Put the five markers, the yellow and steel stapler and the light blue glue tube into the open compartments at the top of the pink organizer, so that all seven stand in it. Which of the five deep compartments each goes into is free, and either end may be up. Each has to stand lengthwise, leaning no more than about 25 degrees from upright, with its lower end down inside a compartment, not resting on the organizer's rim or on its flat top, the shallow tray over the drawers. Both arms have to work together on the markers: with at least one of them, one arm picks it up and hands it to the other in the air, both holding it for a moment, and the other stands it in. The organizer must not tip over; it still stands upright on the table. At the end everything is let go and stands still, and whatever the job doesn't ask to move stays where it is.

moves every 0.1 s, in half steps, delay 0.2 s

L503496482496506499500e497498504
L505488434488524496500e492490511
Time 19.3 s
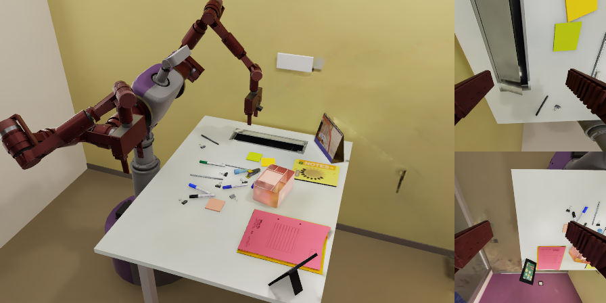C534 R412716547500600501534499594092e340675507 L533776734500600501461501408092e478629726

L510472370479546490500e482480523
L508448319470562485500e476474534
L497420287463572480500e470470544
L485394276462574473500e468470547
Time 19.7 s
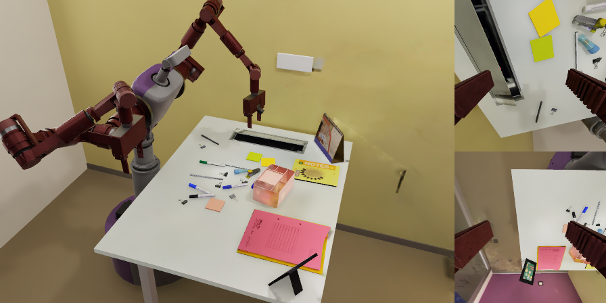C534 R412716547500600501534499594092e340675507 L535772714504599488440493421092e475626730

L471376288462570471500e468472547
L460372317466562472500e470478544
L460390362474548475500e478484537
L471432420485528483500e486490522
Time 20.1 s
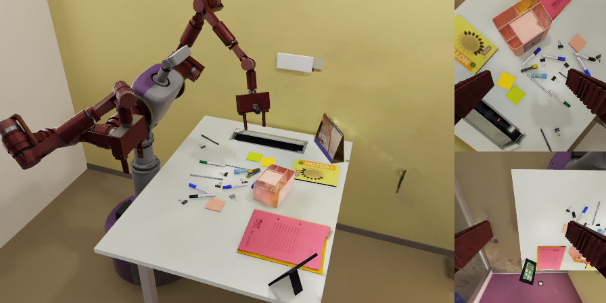C534 R412716547500600501534499594092e340675507 L531748668509590458407493465092e469620739

L487476471495510495500e495496507
L496500497
L498504502
L498504502
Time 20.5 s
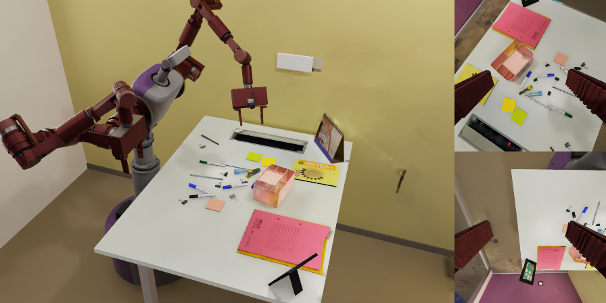C534 R412716547500600501534499594092e340675507 L527735653510584447402500482092e466618744

L497504504
L498504502
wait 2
Le500500500
L501500494497494504500e500500498
L500502486495486507500e503502494
L501506480492478511500e506504491
L502508476489472516500e506504487
L505508472486466520500e509506483
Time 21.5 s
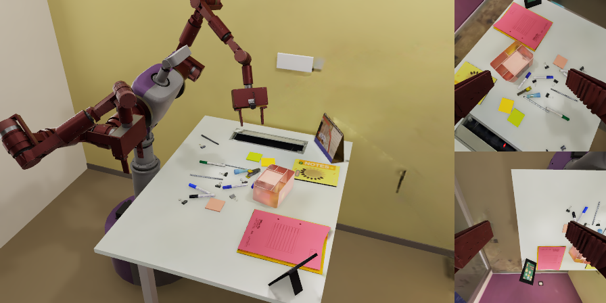C534 R412716547500600501534499594092e340675507 L528735651510583446403496475092e466618743

L507510469486462522500e509506481
L510512467484456526500e512508480
L512514465481450529500e512510478
L516516466480444533500e512510476
